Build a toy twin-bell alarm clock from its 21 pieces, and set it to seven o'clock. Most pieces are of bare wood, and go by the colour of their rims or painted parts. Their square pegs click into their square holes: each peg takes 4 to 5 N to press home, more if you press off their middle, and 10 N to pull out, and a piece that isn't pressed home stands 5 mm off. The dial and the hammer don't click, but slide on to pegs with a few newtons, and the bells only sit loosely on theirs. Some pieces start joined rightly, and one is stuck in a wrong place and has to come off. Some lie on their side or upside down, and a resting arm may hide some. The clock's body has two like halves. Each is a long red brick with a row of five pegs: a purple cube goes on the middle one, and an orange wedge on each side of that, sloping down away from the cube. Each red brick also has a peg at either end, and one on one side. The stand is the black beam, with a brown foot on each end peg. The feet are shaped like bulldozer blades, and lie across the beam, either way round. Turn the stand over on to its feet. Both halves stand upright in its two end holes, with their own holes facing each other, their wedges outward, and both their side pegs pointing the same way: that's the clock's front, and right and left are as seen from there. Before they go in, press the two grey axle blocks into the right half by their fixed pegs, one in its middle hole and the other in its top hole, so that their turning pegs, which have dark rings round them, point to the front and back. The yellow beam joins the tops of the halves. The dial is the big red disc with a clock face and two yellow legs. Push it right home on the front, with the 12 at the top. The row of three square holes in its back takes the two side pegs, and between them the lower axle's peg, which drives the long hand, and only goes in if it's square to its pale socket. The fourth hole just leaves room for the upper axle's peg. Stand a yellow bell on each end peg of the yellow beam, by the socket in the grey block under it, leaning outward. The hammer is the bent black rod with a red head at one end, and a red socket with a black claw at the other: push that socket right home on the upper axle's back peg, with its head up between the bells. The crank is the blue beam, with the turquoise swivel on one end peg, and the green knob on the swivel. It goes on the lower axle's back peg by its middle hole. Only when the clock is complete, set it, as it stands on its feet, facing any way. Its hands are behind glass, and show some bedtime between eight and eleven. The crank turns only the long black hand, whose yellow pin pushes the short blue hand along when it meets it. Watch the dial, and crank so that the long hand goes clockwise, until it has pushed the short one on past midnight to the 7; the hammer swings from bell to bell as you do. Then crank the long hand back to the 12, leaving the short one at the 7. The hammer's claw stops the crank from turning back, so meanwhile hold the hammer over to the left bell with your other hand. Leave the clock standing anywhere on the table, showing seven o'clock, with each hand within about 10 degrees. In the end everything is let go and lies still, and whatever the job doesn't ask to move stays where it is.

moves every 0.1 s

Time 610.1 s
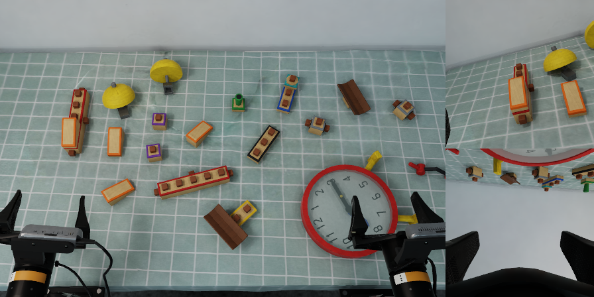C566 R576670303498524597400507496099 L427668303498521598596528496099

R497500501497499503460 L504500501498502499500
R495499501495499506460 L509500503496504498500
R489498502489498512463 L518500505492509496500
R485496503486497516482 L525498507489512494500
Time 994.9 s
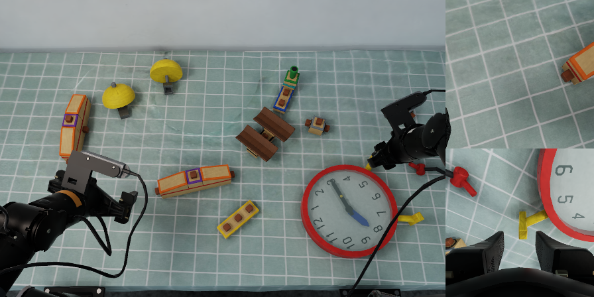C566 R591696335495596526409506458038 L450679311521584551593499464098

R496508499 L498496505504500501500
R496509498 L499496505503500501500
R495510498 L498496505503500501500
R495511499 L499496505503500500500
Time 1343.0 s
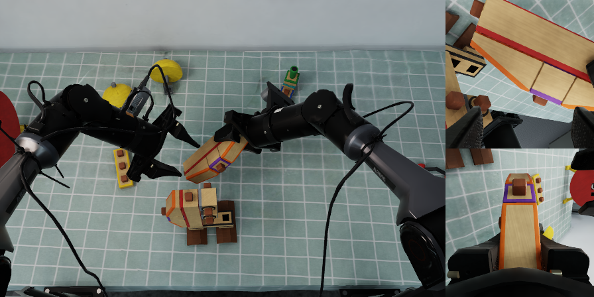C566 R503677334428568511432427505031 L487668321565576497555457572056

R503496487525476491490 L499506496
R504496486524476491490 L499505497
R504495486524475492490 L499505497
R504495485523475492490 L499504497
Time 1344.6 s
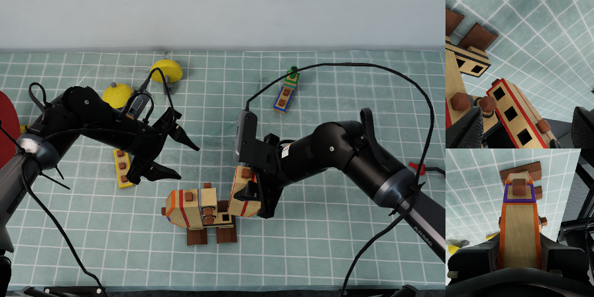C566 R511667304445584498490491401031 L487669320564576496555458572056

R501502484510482494490
R495506489508486496490
R492507494505492497490
R491507499504496499490
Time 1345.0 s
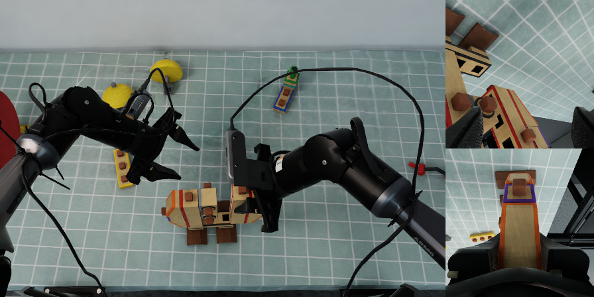C566 R510668299449586495505497400031 L487669320564576495555458572056

R493505504503499500490
R496504506
R498504506
R498504506
R498504506
R498504506
R498504506
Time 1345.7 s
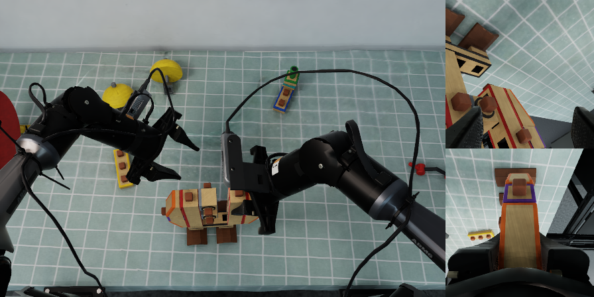C566 R509668299449586496506498400031 L487669320564576495555458572056

R498504506
R499503504
R499501503
hold
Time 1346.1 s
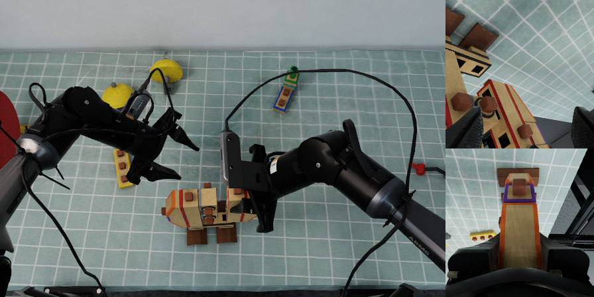C566 R508669300449586496505499400031 L487669320564576495555458572056

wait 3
R495502501
R491503500
R490503501
R490502501
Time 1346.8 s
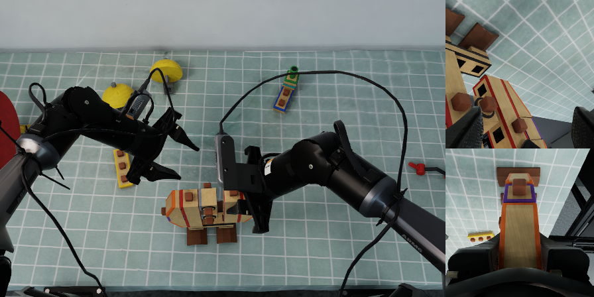C566 R506671300450586496507499400031 L487669320564576495555458572056

R491501502
R492500502500501500490
R494501502
R496503502
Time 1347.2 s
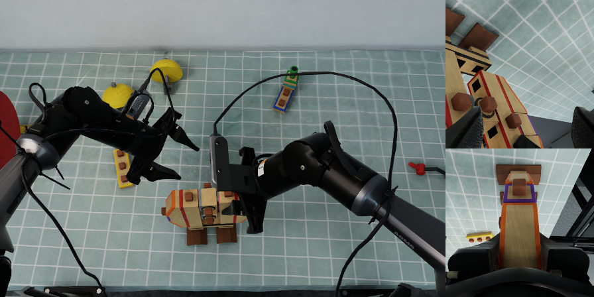C566 R505672300450587496507499400031 L487669320564576495555458572056

R498503502
R499501501
hold
hold
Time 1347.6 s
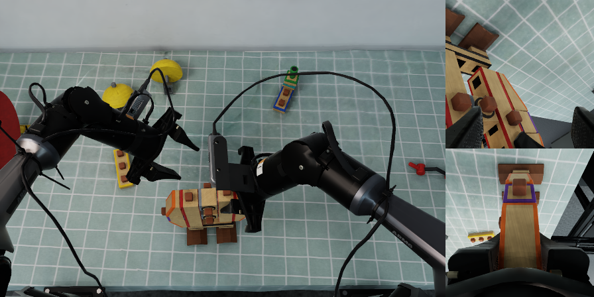C566 R504672301450587497506500400031 L487669320564576495555458572056

hold
R499501498
R499501497
R499501497
R499500498
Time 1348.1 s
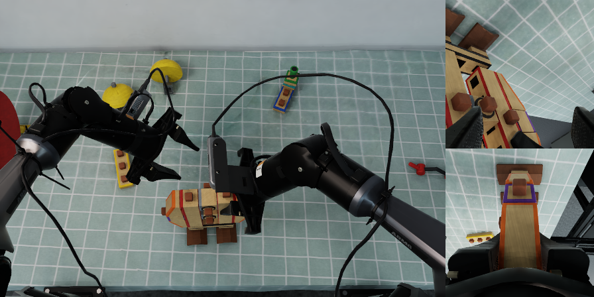C566 R504673300450587496507500400031 L487669320564576495555458572056

hold
hold
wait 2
R500500500
R501501501
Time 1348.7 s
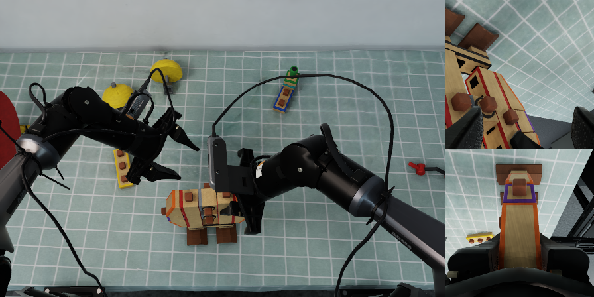C566 R504673300450587496506499400031 L487669320564576495555458572056

R501502501
R500502501
R500502500
R500503500
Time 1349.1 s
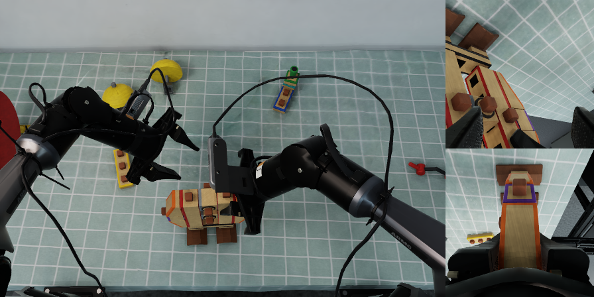C566 R504674300450587497506500400031 L487669320564576495555458572056

R500505500
R500506499
R500504499
R500503500
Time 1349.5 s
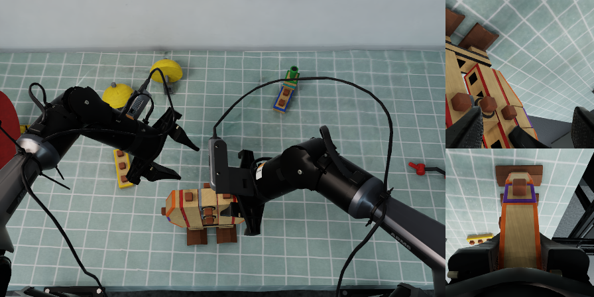C566 R504675300450587497505500400031 L487669320564576495555458572056

R500502500
hold
hold
hold
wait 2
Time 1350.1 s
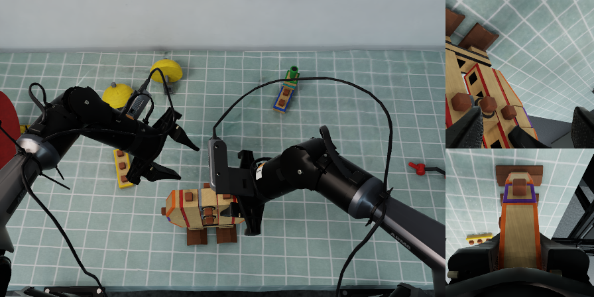C566 R504675300450587497506500400031 L487669320564576495555458572056

R502510499498500498490
R504518498497500496490
R507523495496499494490
R509528493494499492490
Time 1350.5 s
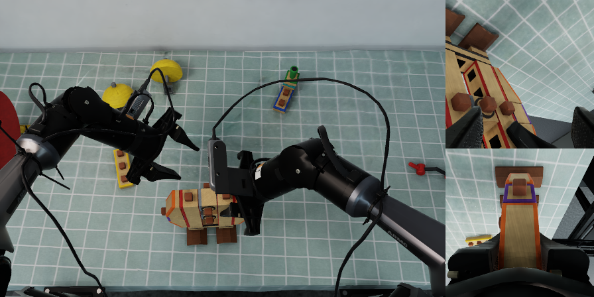C566 R504676300450587496506499400031 L487669320564576495555458572056

R512531491494498491490
R515537489492498489490
R514535490493498489490
R513531490494498490490
R513531490494498491490
R513531491494498491490
R509518494496499494490
R504506497499500498490
R501500499500500500490
R499497501501501501490
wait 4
R500500500500501500525 L501500501502500500500
R500500501500501500525 L501501502505499500500
R504493501500500500520 L502511510511497502500
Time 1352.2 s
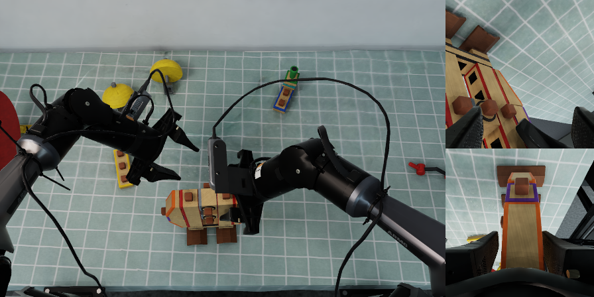C566 R504676301450586497505500400053 L487671320564577497555457571056

R508486499 L504519517517496502500
R513471499 L502529525524495505500
R516458500500500500500 L499536531529495508500
R527454505501510499500 L493536532532495512500
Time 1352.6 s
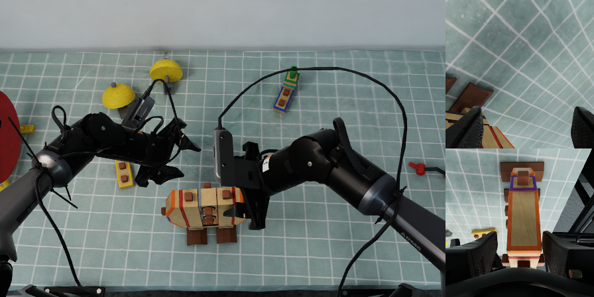C566 R506667301448585498504500400054 L486683327557580519557445561056

R536455509501520497500 L486535531532495515500
R546472514499530495500 L478532527531496519500
R553488517498535495500 L472529523530497523500
R557502516498538496500 L466522517529498527500
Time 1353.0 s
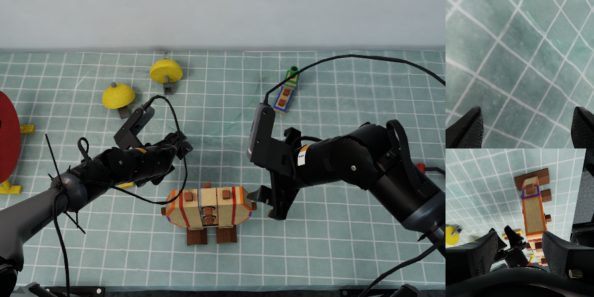C566 R519658306452587515472501404054 L479694334538579547569441542056

R558509514499539496500 L462515513527498528500
R557511514500540498500 L459508508525498531500
R556510513502541500500 L456504504523498533500
R556513511504541502500 L453500497521498534500
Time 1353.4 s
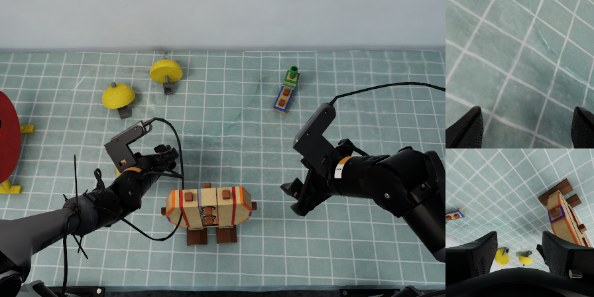C566 R537662309464587533433500426054 L466698335512572569587459528056

R556515509505540504500 L453497493519498535500
R549521508505535504500 L455496484517498535500
R542526506505530504500 L456497477515498536500
R529528504504521503500 L467505475512498527500
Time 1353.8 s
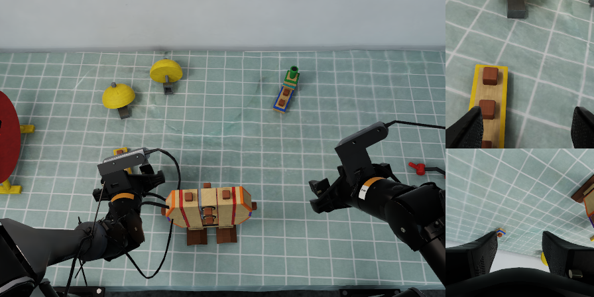C566 R551670311476584548410498457054 L453699329487558581597492522056

R520527502504513502500 L478511478510498517500
R512520502503507500500 L487513492507498507500
R508514501503503499500 L492512505505498501500
R506506502 L496507511503499499500
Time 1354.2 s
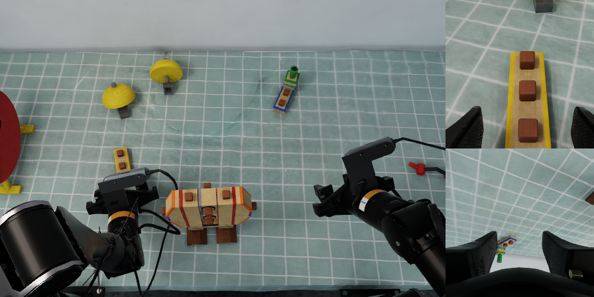C566 R555677311478583552406497465054 L448704326480551583597502523056

R504502501 L498504512
R504499501 L499500509
R504499501 L501498506503500498500
R504499501 L502496505503500498500
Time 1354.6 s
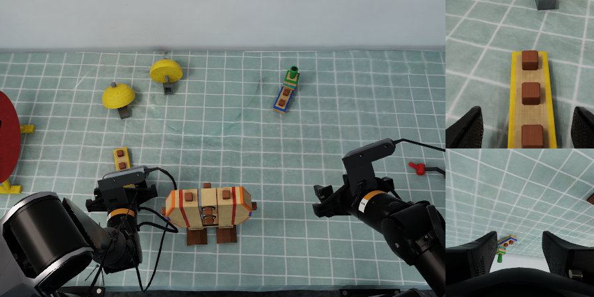C566 R555678311478582553406498465054 L447706327480552583598502522056

R504499501 L502496505503499498500
R504499501 L501496504
R504499501 L501496504
R504499500 L501496504
R503499500 L501496504
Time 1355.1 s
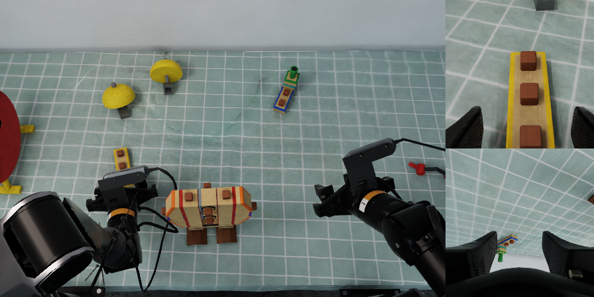C566 R555677311479582553406499465054 L447706328480552583598502522056

R502499500 L501496504
L501496504
L501496503
L501497503
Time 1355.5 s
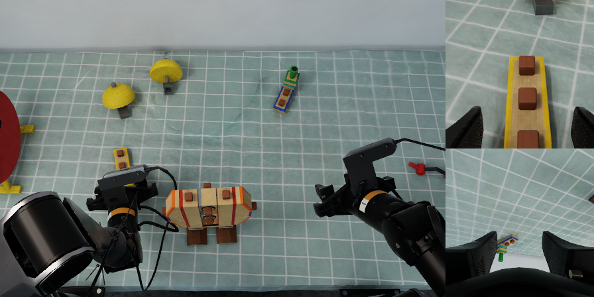C566 R555677311479582553406499465054 L447705328480550584597501522056

L500499502
hold
hold
hold
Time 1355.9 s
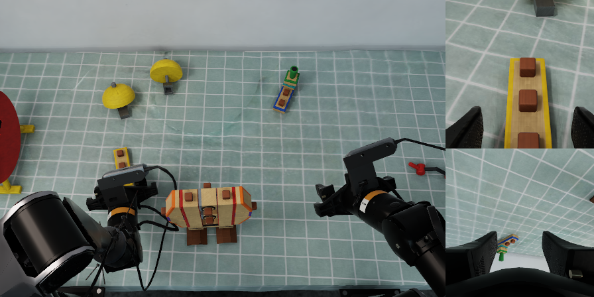C566 R555677311479582554406499465054 L447705328480550584597501523056

hold
L500500503
L499502505
L499503507
L499503508
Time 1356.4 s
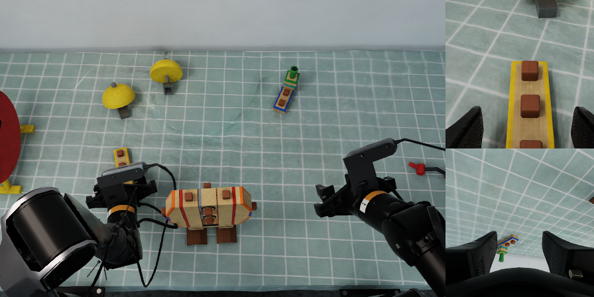C566 R556677311480582553406499465054 L446705330479550584597500524056

L499503508
L500502507
L500502507
L499503507
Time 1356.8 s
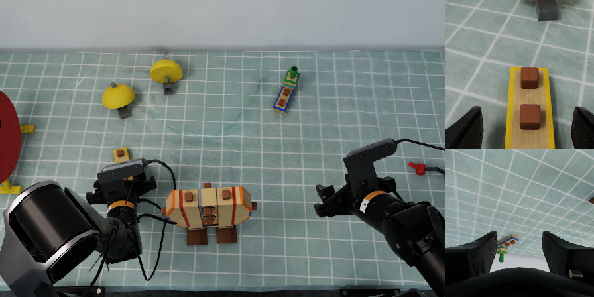C566 R556677311480582553406499465054 L446706332479550584597500523056

L499504508
L499504508
L500503506
L500503506
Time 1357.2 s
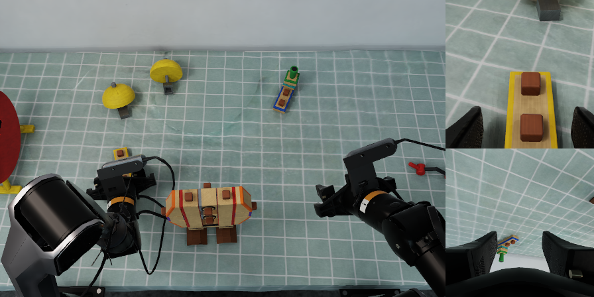C566 R556677311480582553406499465054 L445708335480550584597500523056

L500503506
L500503507
L500503506
L500503506
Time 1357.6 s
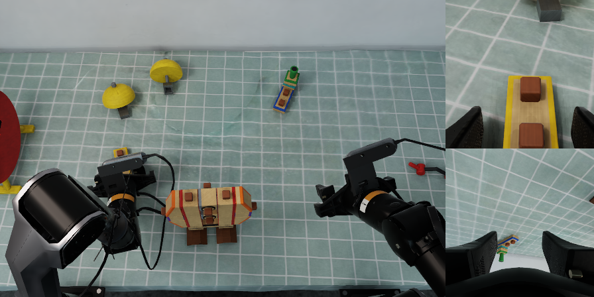C566 R556677311480582553406499465054 L445709337480550584597500523056

L500501503
L501500502
hold
hold
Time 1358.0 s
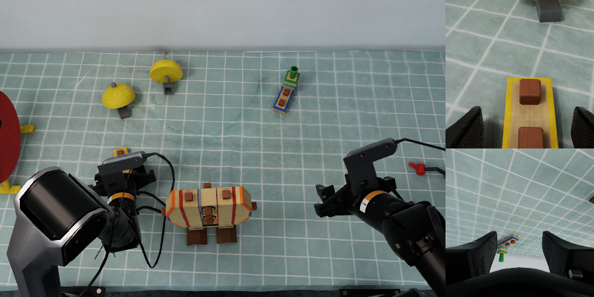C566 R556677311480582553406499465054 L445709337480550584597500523056

L501500500501500500460
L501500500501500500460
L501500500500500500460
L501500500500500500470
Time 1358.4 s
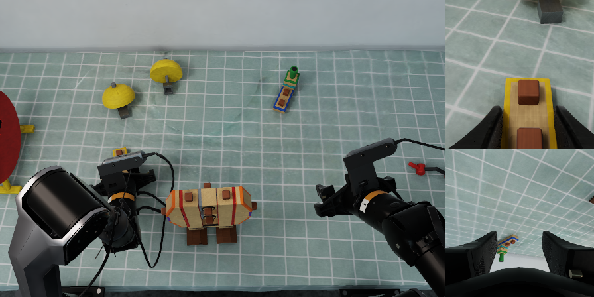C566 R556677311480582553406499465054 L445709337479550584597500524031

L501500500500500500470
L501500500500501500470
hold
hold
hold
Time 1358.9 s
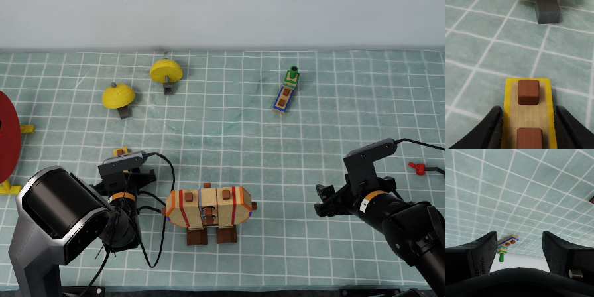C566 R556677311480582553406499465054 L445709337480550585597500523031

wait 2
L500494499
L500489499
L499481499498499501490
L498476499496499502490
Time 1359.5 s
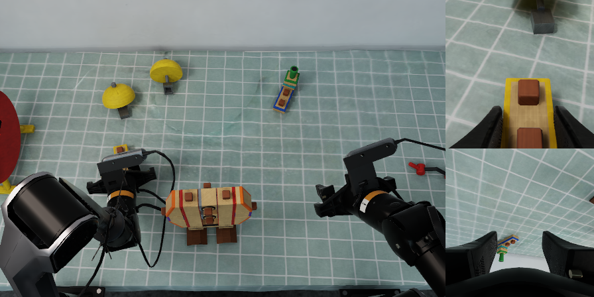C566 R556677311480582553406499465054 L446705338480549585597500522031

L506475498490502501490
L515476499485505499490
L539474502483515494490
L558472504484524488490
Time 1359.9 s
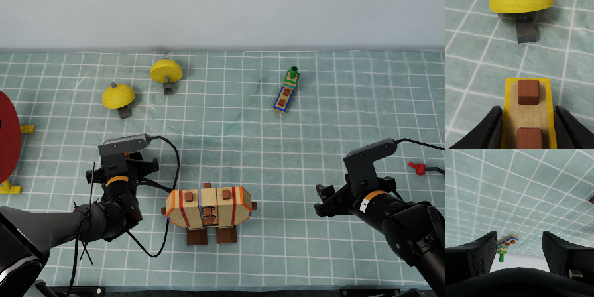C566 R556677311480582553406499465054 L452697339488561578599501515031

L571465503489531485490
L575460502494534484490
L573453496498536485490
L571449492500537486490
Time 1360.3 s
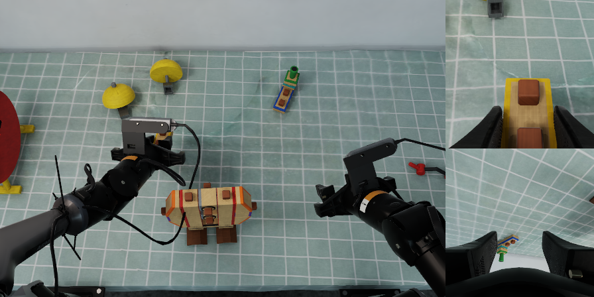C566 R556677311480582553406499465054 L474685340525566571597484481031

L566444483503540489490
L562441475505542492490
L552441465506544495490
L544443458506544498490
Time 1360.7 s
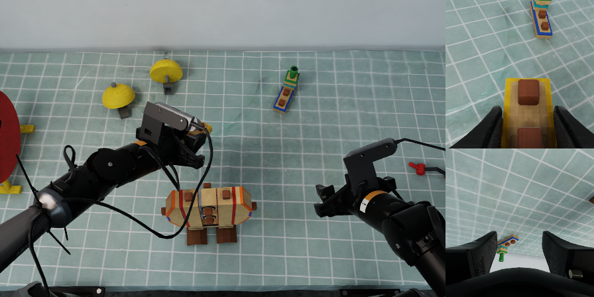C566 R556677311480582553406499465054 L493667333559560554578477441031

L532450450507545501490
L523455444508545503490
L515461440511544502490
L511464438513543501490
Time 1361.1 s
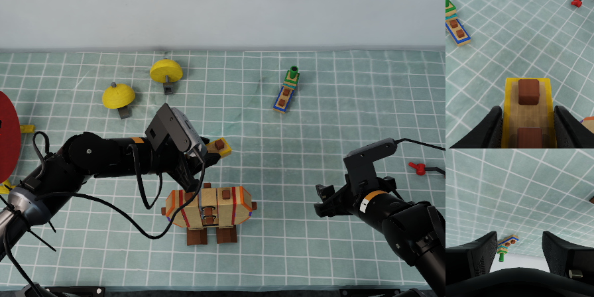C566 R556677311480582553406499465054 L500655317577558527542485411031

L509471444514538498490
L508475452515533495490
L506487464512524493490
L506497473509517492490
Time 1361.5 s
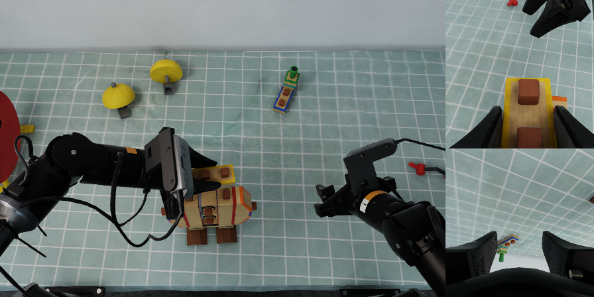C566 R556677311480582553406499465054 L501650305584554509511499401031

L504505481504511494490
L503506487502507496490
L503501490500504496490
L503498492499503497490
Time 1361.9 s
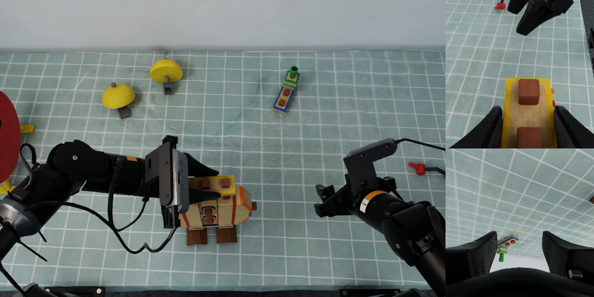C566 R556677311480582553406499465054 L502653303585552506506502400031

L502497493499502497490
L502496494499502497490
L502496494499502497490
L503495494499502497490
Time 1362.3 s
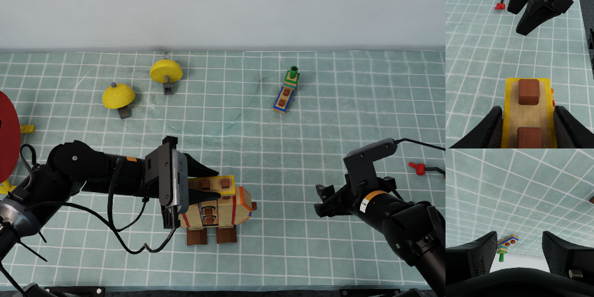C566 R556677311480582553406499465054 L502653303585552506506502400031

L503496494498502497490
L503496493498502498490
L502496493498502498490
L502496493499502498490
L503496493499502498490
L503496494499502498490
L502496494499502498490
L502496494499502498490
L502496494499502498490
L502496493499502498490
L503496493499502498490
L503496494499502498490
L502496494499502498490
L502496494499502498490
L502496494499502498490
L502496494499502498490
L503496493499502498490
L503496493499502498490
L502496494499502498490
L502496494499502498490
L502496494499502498490
L502496494499502498490
L502496494499502498490
L503496493499502498490
L503496493499502498490
L502496494499502498490
L502496494499502498490
L502496494499502498490
L502496494499502498490
L502498493498502498490
L502501493498502497490
L502502492498502497490
L502502493498502497490
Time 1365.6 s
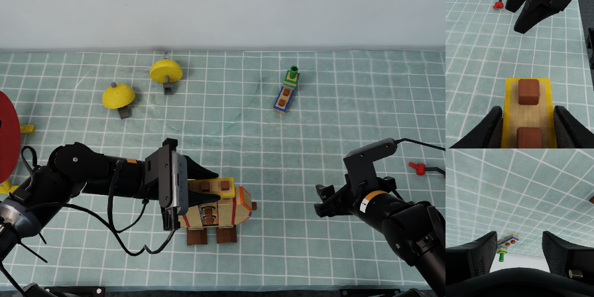C566 R556677311480582553406499465054 L501654302586551505505501400031

L502502495499502498490
L502502495499502498490
L502501496499502498490
L503500496498501497490
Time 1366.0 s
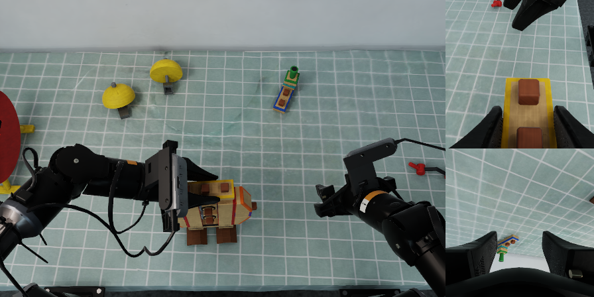C566 R556677311480582553406499465054 L501656302586552505505502400031

L503499496498501497490
L503498496498501498490
L503498496
L502498496
L502498496
L503498496
L503498496
L502498496
L502498496
L503498496
L503498496
L502498496
L502498496
L503498496
L503498496
L502498496
L502498496
L503498496
L503498496
L503498496
L502498496
L502498496
L502498496
L502498496
L502498496
L502498496
L502498496
L502498496
L502498496
L502498496
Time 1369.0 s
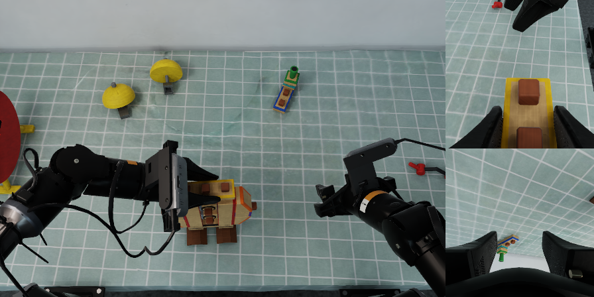C566 R556677311480582553406499465054 L501655302586551505505501400031

L502498496
L501499497
L500500498
hold
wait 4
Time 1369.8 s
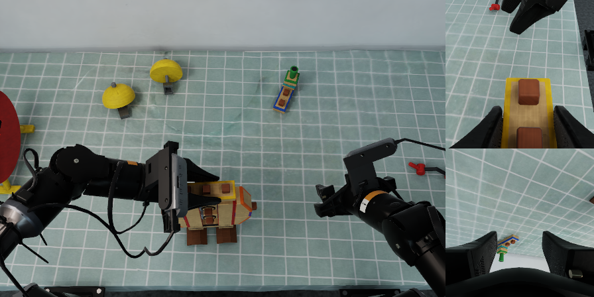C566 R556677311480582553406499465054 L502655301586550504505500400031

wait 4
L501501499
L501502500
L500502500
L500502501
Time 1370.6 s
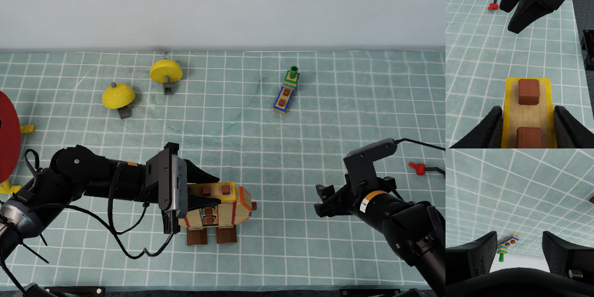C566 R556677311480582553406499465054 L502656301587550503504499400031

L500502501
L500503501
L500503501
L500505501
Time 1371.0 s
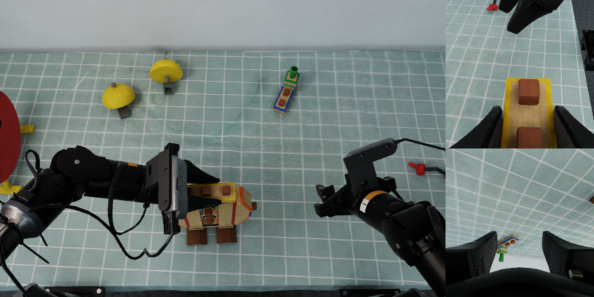C566 R556677311480582553406499465054 L502656301587550503504500400031

L500506501
L500506501
L500505501
L500503501
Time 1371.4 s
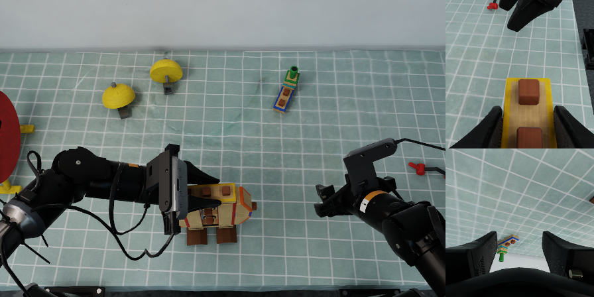C566 R556677311480582553406499465054 L502657301587550503504500400031

L500502501
L500502501
L500502501
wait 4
L497513500499500502490
L495525499497501505490
L493535498495501508490
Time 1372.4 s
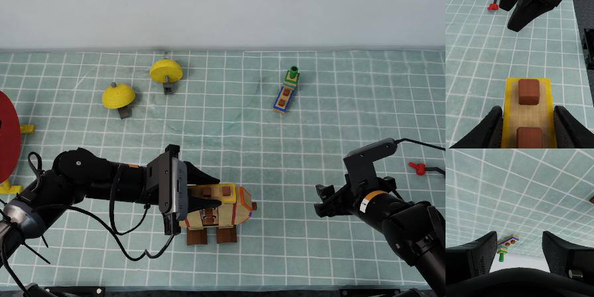C566 R556677311480582553406499465054 L502657301587549504504501400031

L490543497494501511490
L488552495492501514490
L486560494491501516490
L486557494491501515490
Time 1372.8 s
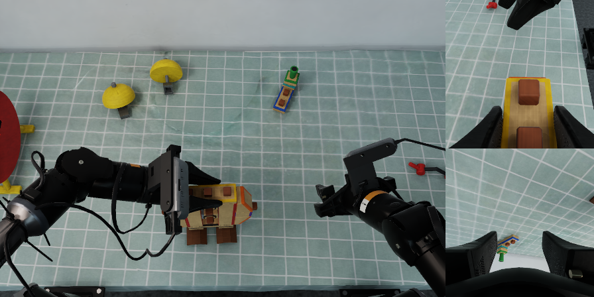C566 R556677311480582553406499465054 L502658301587549503504499400031

L486554493492501515490
L485554493492502515490
L485554493492502515490
L489534495495501510490
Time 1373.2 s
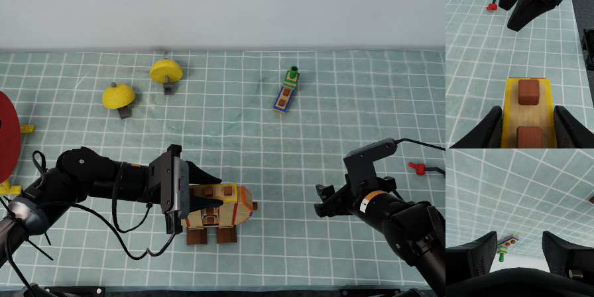C566 R556677311480582553406499465054 L503658301587549503503499400031

L493514497499500505490
L496503498501500502490
L499491500502500499490
L498496499
L497499500
L497499500
L498499500
L498499500
L497499500
L497499500
L497499500
L498499500
L498499500
L498499500
L498499500
L498499500
L498499500
L498499500
